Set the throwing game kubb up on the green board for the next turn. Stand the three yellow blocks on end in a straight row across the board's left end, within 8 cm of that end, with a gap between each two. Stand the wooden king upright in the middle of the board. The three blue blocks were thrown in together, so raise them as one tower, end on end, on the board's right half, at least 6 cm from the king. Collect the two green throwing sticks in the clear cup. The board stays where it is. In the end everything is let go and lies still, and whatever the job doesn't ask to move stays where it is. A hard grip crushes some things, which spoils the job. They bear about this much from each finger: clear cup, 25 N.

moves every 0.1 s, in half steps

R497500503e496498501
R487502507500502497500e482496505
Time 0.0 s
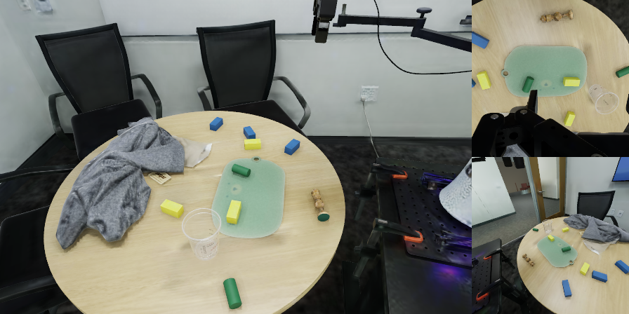C540 R542550401494599486486486402089e654470360

R473506516500504494500e459492510
R454512528500508492500e428488519
R431518539498512487500e396488527
R412528551498516484500e365490536
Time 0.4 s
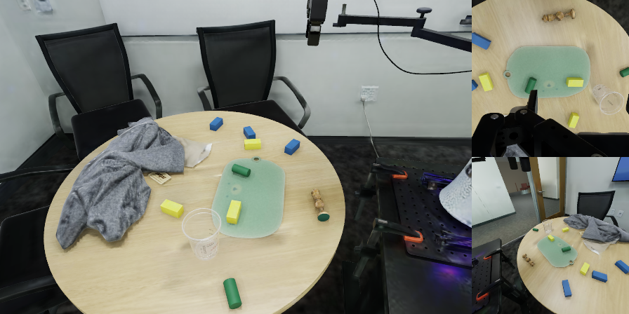C540 R538552403497599487483486402089e647469362

R395540559497518480500e338498543
R381556565497520477500e314510551
R371574570495520476500e300526557
R368594570495520473500e289546562
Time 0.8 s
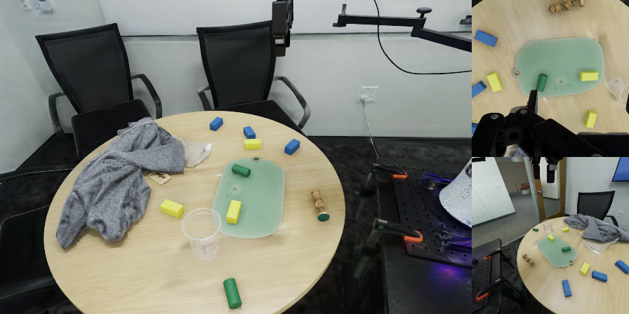C540 R523561412505599487474488404089e626470368

R365616567494520472500e286570565
R369634563495522470500e287592567
R375650560495520470500e293614567
R385664553495520470500e306634565
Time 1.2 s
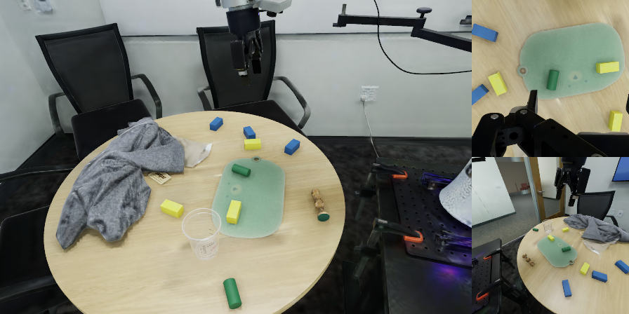C540 R507582419516597484464491407089e599481376

R396676547497518472500e321652561
R410684541497518472500e341666557
R426686534495516473500e362674553
R440682525495516476500e383678548
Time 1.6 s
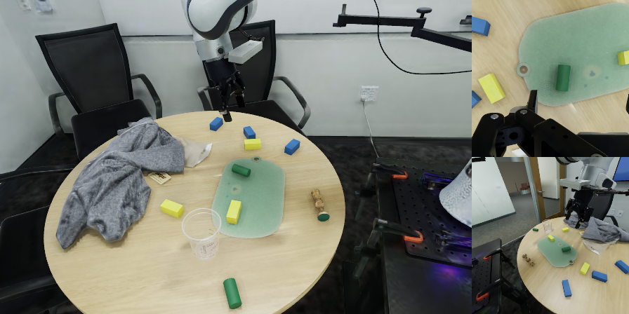C540 R498607423527595482458495410089e579498382

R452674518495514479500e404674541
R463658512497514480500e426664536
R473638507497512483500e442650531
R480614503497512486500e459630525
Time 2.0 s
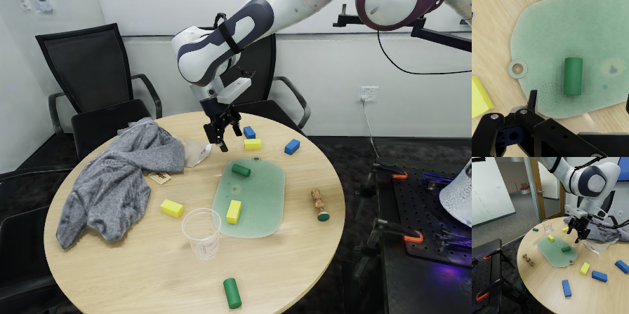C540 R495637425536591480453499412089e566521387

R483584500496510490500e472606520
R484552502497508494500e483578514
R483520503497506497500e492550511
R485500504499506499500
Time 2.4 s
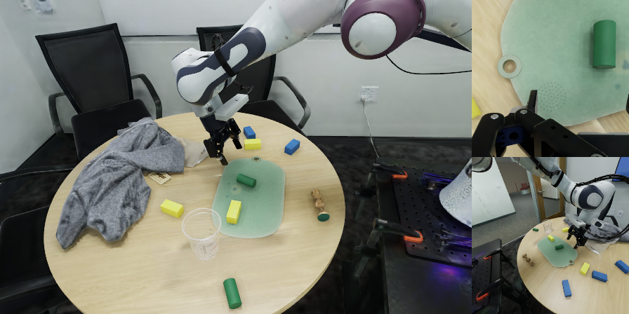C540 R494647424539590479451500413089e563531389

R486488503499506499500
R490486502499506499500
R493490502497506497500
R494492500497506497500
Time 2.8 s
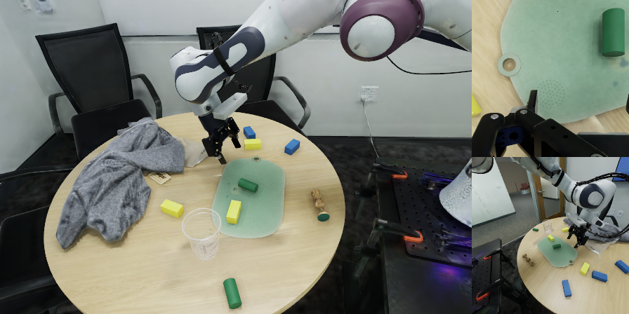C540 R493646424539589478450500413089e563532389

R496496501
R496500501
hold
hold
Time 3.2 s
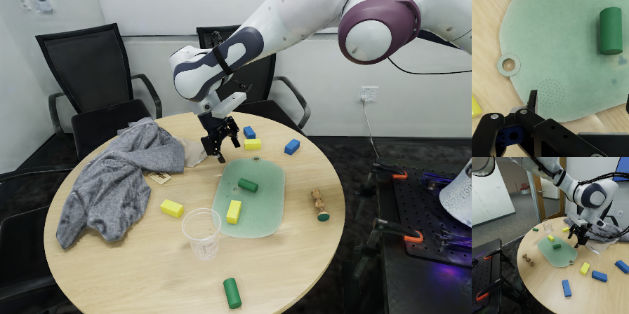C540 R493646425539589477449500414089e563534390

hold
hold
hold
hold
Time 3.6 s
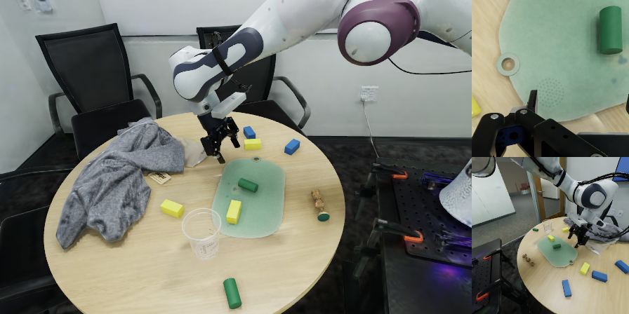C540 R493646425539589477449500414089e563534390

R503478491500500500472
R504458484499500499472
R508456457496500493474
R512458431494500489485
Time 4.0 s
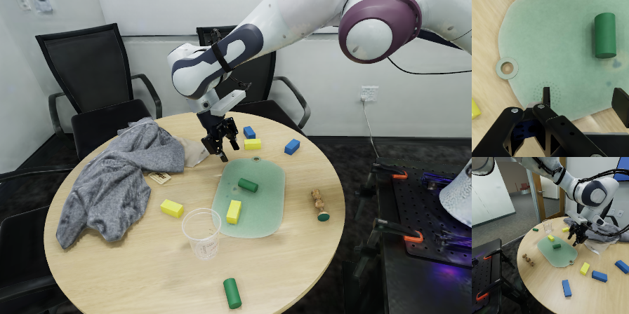C540 R493643423540588475449499414063e563533389

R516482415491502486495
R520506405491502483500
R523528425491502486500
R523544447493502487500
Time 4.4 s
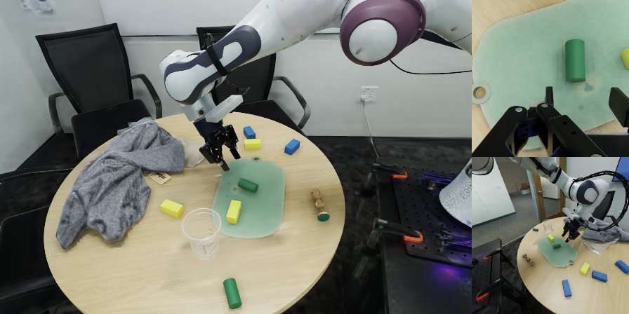C540 R494643410546584471448499415061e562533386

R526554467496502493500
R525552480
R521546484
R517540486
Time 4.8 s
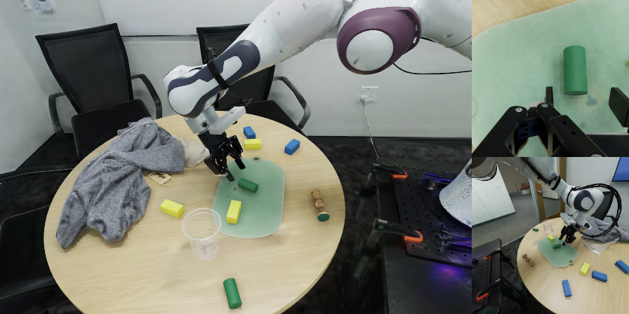C540 R498649408549581469447500415061e561537386

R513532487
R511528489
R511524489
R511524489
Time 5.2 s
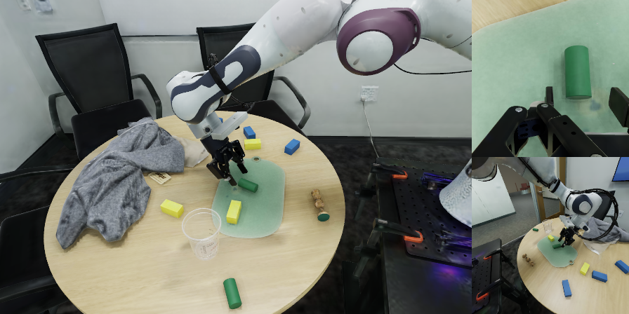C540 R499653407549581469447500415061e561537386

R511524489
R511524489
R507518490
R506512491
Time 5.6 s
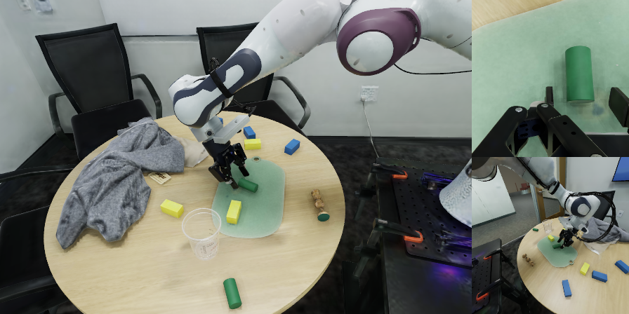C540 R500655406549581469447500415061e561537385

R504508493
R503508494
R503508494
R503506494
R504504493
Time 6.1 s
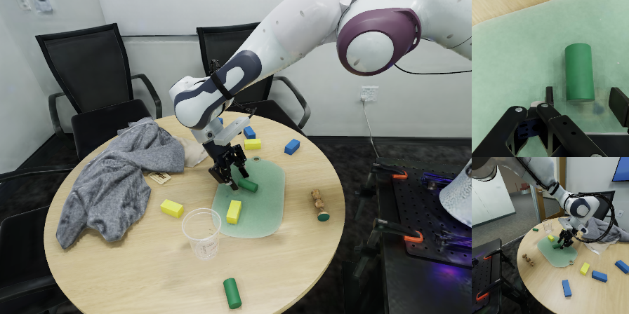C540 R500657406548582469447500415061e561537385

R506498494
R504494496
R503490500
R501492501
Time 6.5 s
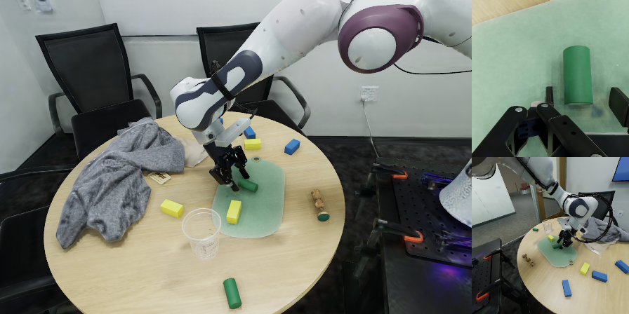C540 R501657405548582470447500415061e561536384

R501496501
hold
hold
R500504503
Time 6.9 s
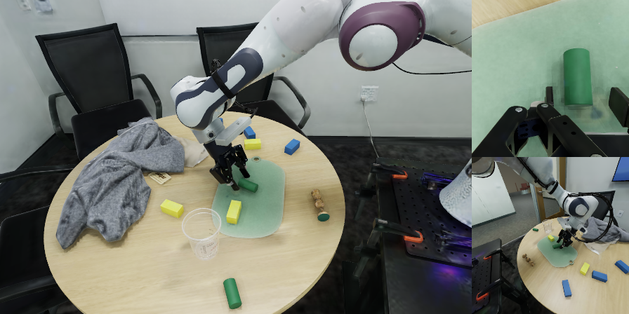C540 R501656405548582470447500415061e561535384

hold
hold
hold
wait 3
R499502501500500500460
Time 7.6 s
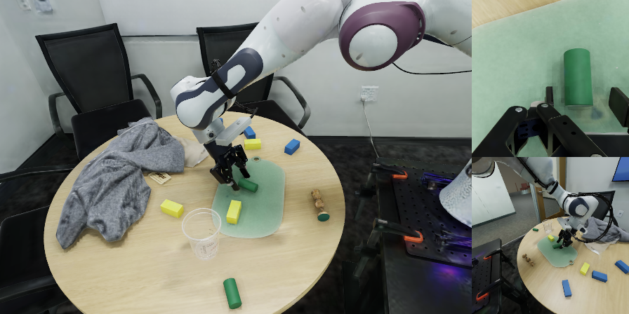C540 R501656405548582470447499415059e561535384

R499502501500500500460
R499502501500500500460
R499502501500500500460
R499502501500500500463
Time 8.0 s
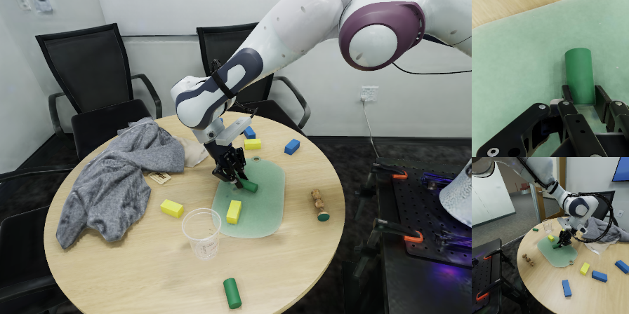C540 R501656405548582469447499415028e561535385

R499502501500500500472
R497454500503496503472
R496406499504492504472
R490362482509484511490
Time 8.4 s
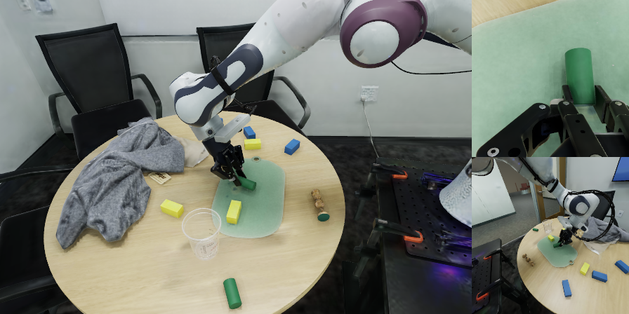C540 R500654405547583470448499415028e561534384

R491334463512476517490
R491334432514470520490
R492348408516466524490
R496384404516462527490
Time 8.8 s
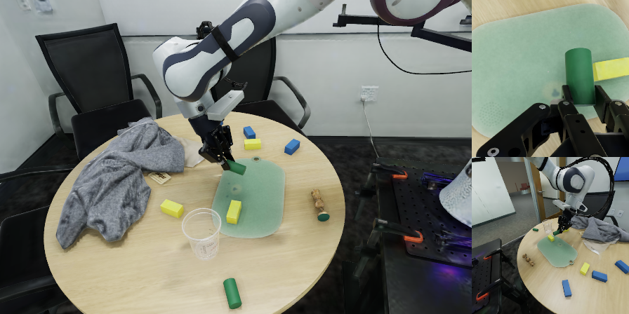C540 R491630397539590481460498408028e566514376

R502416409516460529490
R506440416513458532490
R507454424512458534490
R505460426510458535490
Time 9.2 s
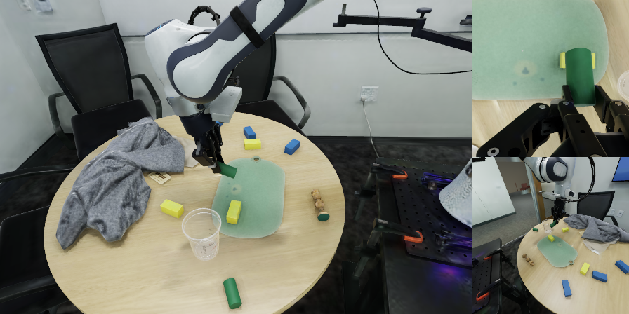C540 R486622386526596492478498403028e572501368

R503462425509458537490
R500464422506458537490
R497466419503458537490
R496472418503456537490
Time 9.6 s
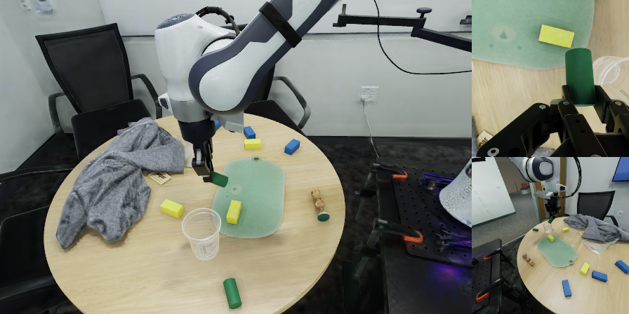C540 R480617372505600498501498400028e580492363

R493476418501456537490
R493482421500460534490
R496486429498466528490
R499490441497472523490
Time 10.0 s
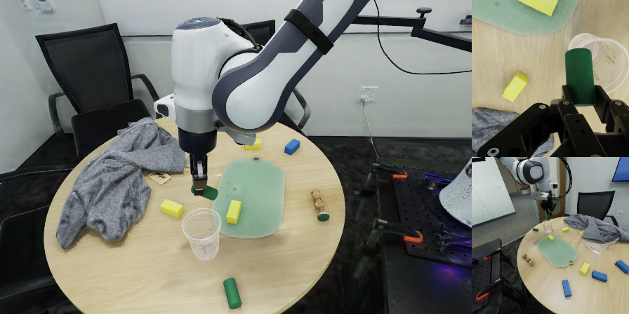C540 R475616360488599497520500402028e583489361

R504490456497478517490
R505494466497484514490
R507496473497486511490
R508498474496488510490
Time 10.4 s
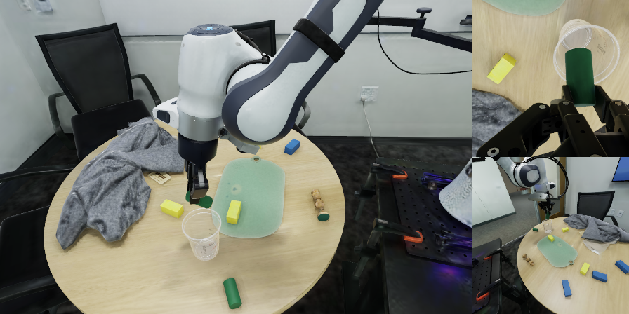C540 R473616355481598495528501404028e583489360

R508500477496490507490
R508500480496492507490
R507502482496492507490
R505504480496492507490
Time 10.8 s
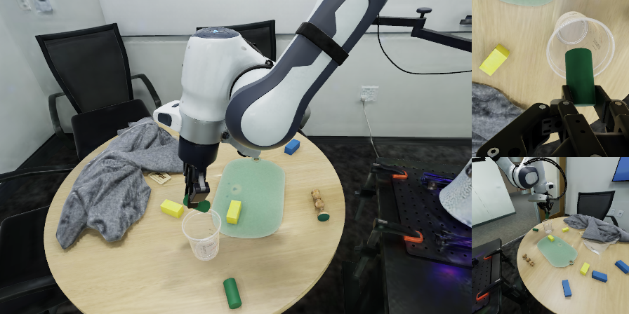C540 R472616353478597493532501405028e583489360

R507504482497492506490
R507504487497494503490
R508504491
R508504494
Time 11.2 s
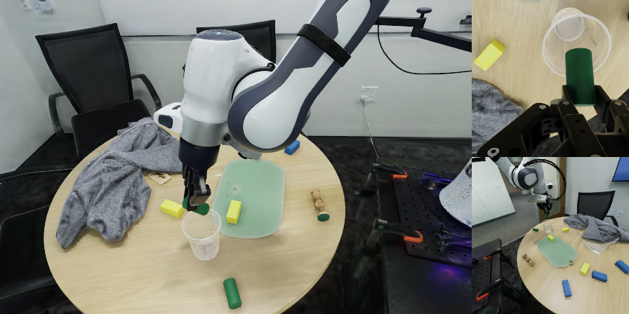C540 R472616351476597492534501406028e583489361

R508504497
R508504497
R507502496
R506500497
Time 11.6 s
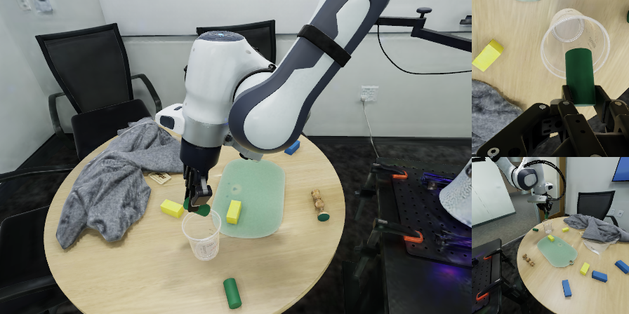C540 R473617351476597491535500406028e583489361

R504498499
hold
hold
R503496500
R503496500
R503496500
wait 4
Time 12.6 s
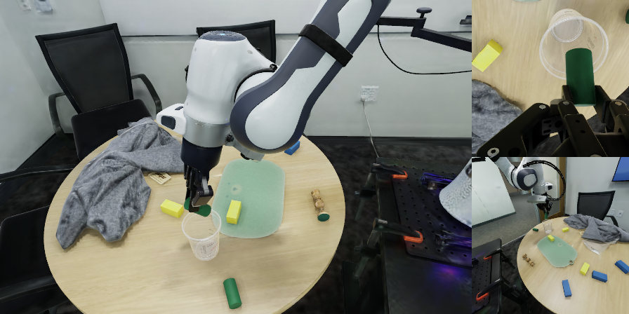C540 R473617350476597491535500406028e584488361

hold
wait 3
R500532500
R500562500
R497566500
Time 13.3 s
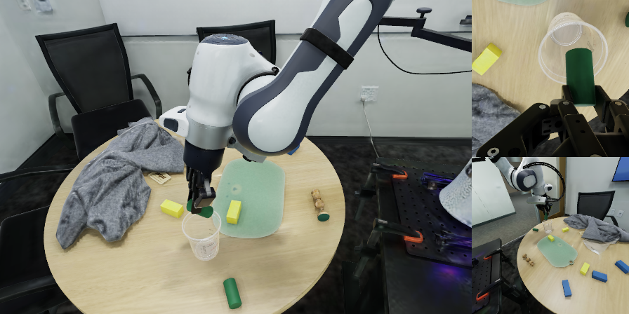C540 R474618351476597491535500406028e584489361

R494582500
R490582499501500499490
R487580499
R484560499
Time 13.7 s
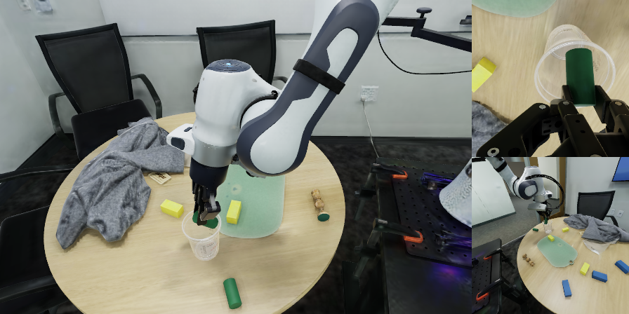C540 R476628351477597491534500406028e579493361

R480552497
R477544497
R475542498
R475542498
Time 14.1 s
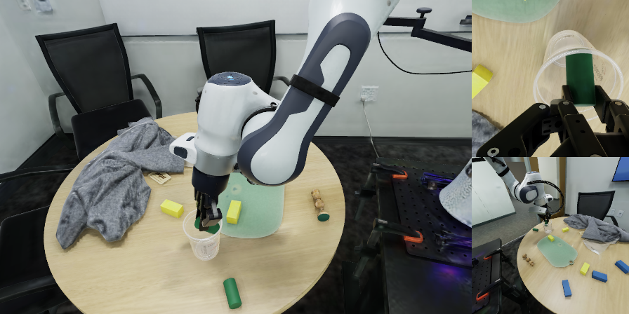C540 R477634351478597491534500406028e576496361

R476540496
R477538497
R477536497
R477534497
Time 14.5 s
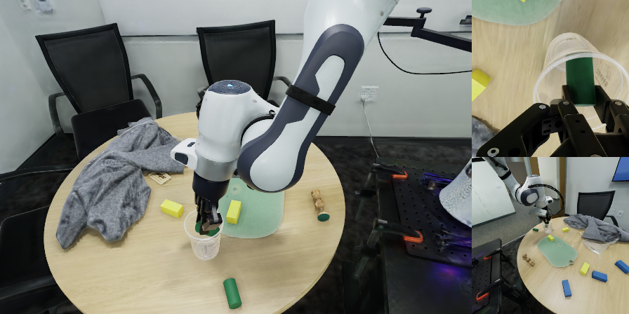C540 R476638351478597492534500406028e574498361

R477532497
R479526496
R479522496
R479518496
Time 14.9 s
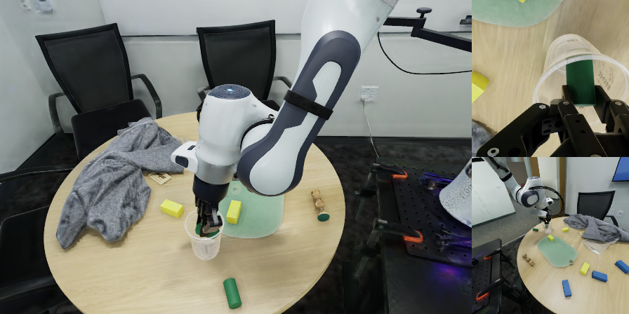C540 R476640351478597492534500406028e573499361

R479514496
R479514496
R479514496
R483514497
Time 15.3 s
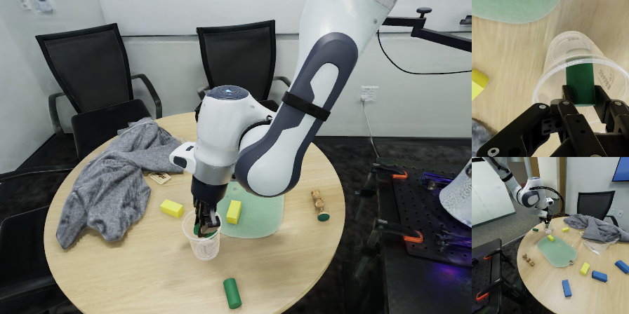C540 R475640351477597491534500406028e573500361

R487512499
R493508499
R497502500
hold
